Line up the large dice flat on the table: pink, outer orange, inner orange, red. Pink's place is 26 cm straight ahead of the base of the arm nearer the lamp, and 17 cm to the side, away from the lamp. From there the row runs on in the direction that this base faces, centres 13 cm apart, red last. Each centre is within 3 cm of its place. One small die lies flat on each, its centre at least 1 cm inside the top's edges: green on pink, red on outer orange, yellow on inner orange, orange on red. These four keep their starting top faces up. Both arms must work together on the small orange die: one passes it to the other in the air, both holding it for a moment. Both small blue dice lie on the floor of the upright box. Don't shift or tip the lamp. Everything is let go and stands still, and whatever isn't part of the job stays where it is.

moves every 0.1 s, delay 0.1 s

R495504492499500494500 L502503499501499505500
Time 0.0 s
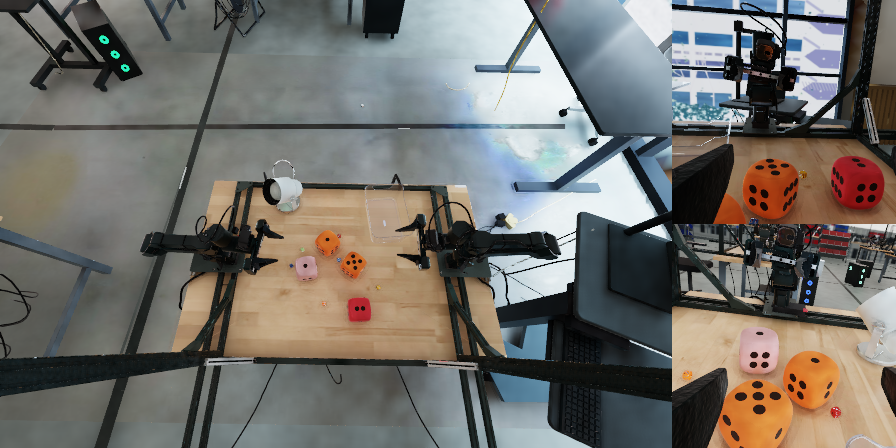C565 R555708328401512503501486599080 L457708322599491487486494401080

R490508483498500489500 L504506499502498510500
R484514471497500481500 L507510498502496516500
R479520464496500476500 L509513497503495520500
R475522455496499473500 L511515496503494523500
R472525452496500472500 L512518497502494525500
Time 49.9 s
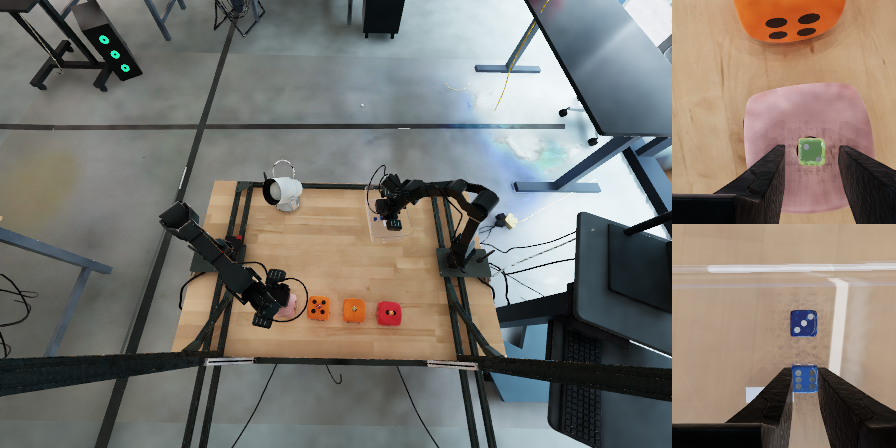C565 R555760376466594497491500600014 L455738282533594493480500402027

R500499501501500501511 L490481511500504498500
R500499500 L492490519499508496500
R500490499 L489493533499514493500
R500480500 L485491542499517491500
R499464501 L484492542499517491500
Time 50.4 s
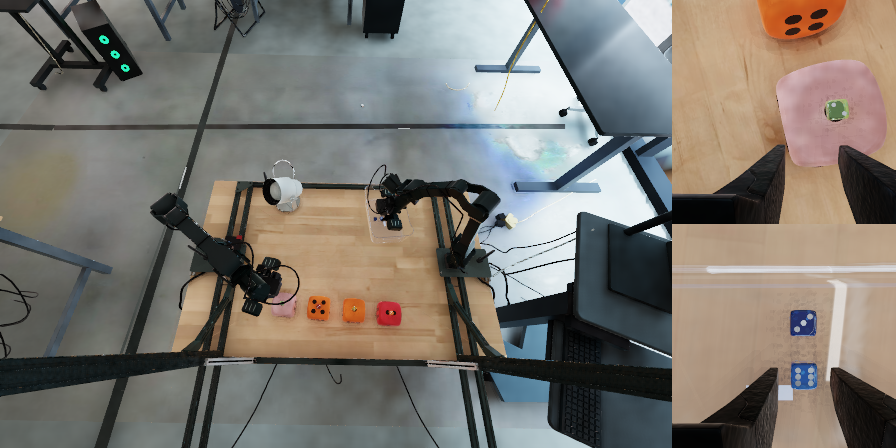C565 R555756376466594497490499599027 L449730294539591485464500407027

R500454500 L487493537498516492500
R501448499 L491495524498512494500
R501448499 L494496514499508496500
R504467490499502501500 L497498506499504498500
R507485482499503502500 L499499502
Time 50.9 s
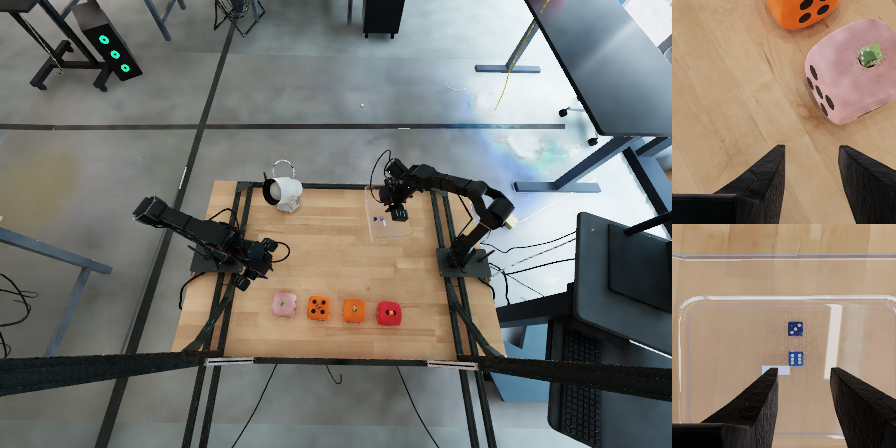C565 R555734375465594498491499600027 L445728305542587474448500415027

R513494468499505503500
R517490459500506504500
R517490459500506505500
R515491465500506505500
R510494477500505503500
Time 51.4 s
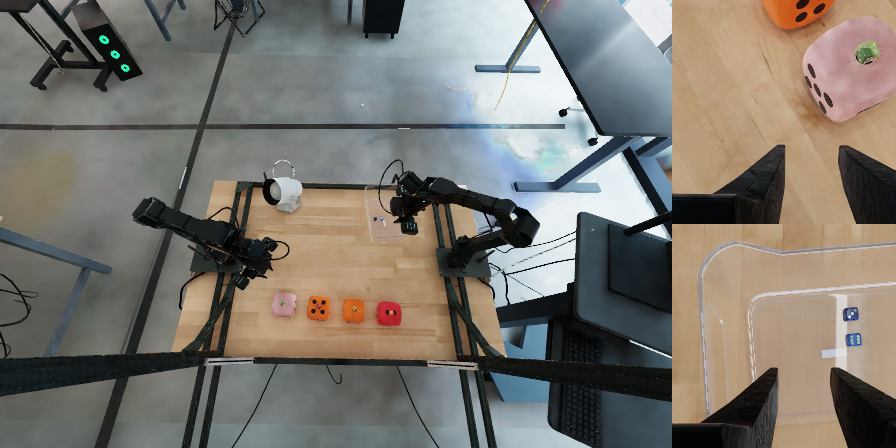C565 R562730359460592500499499600027 L445728305542587474447500415027

R506496486500503502500
R502498494
hold
hold
hold
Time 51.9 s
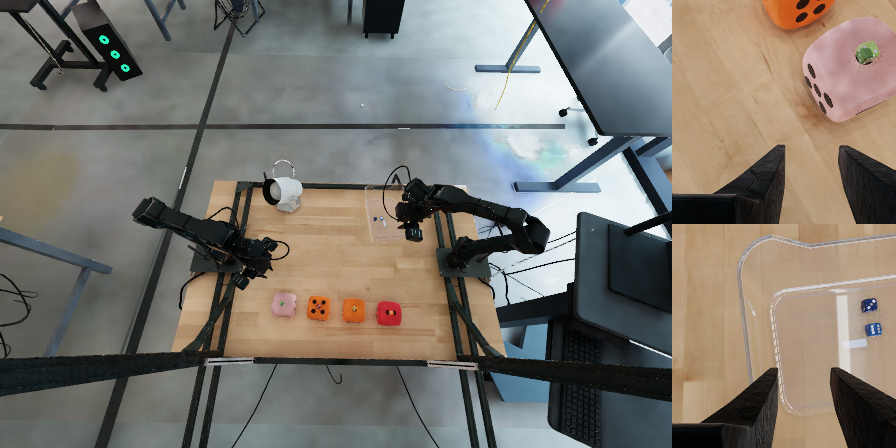C565 R564728354458591501503500600027 L445728305542587474447500415027

hold
hold
hold
hold
hold
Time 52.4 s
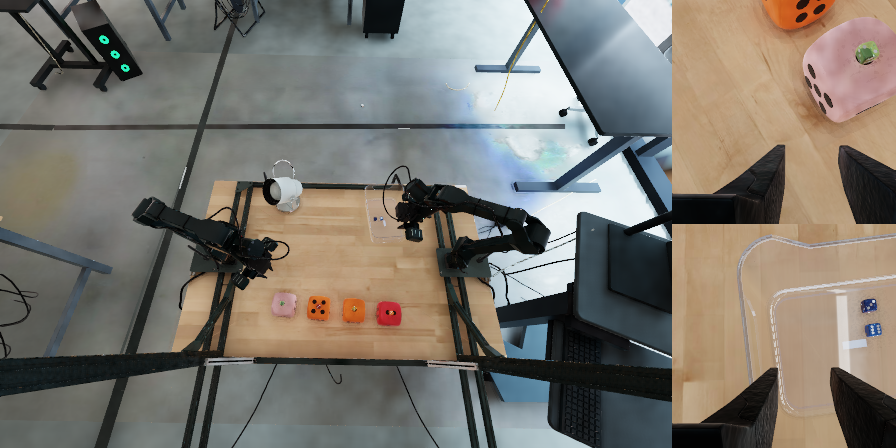C565 R564728354458591502503499600027 L445728305542587473447500415027

hold
hold
hold
hold
hold
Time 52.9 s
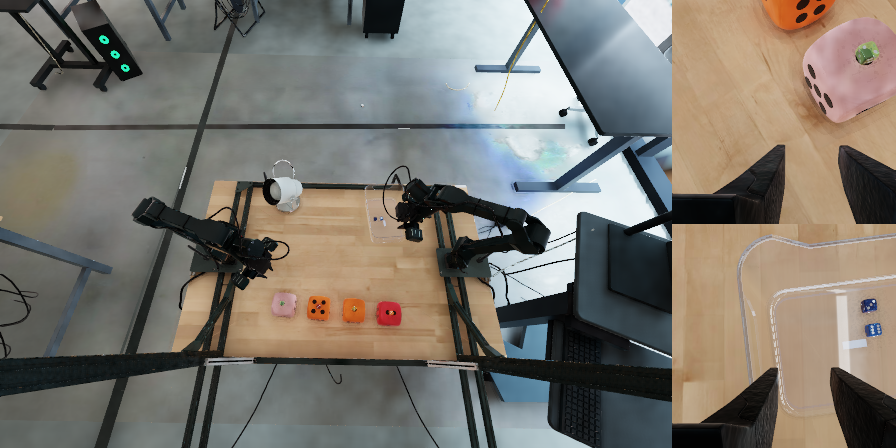C565 R564728354458591502503499600027 L445728305542587473447500415027

done
